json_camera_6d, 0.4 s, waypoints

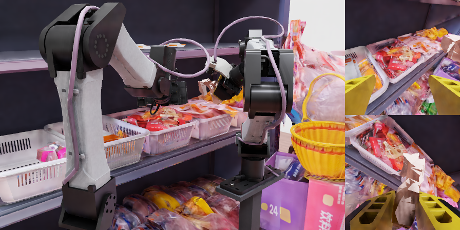R 144 -78 1076, -53 36 77, 33 -75 58, 27. L -30 -55 984, -1 4 100, 100 -9 1, 84. Camera 412, 0 -97 -25
{"right": {"position": [0.144, -0.078, 1.076], "rotation": [-0.784, -0.556, -0.276, 0.328, -0.748, 0.577], "gripper": 0.027}, "left": {"position": [-0.030, -0.055, 0.984], "rotation": [-0.090, -0.995, 0.038, 0.996, -0.090, 0.009], "gripper": 0.084}}

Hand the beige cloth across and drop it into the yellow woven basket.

{"right": {"position": [0.341, -0.099, 1.180], "rotation": [-0.593, -0.742, 0.312, 0.805, -0.551, 0.220], "gripper": 0.022}, "left": {"position": [-0.017, -0.004, 1.082], "rotation": [-0.088, -0.977, 0.193, 0.977, -0.047, 0.207], "gripper": 0.085}}
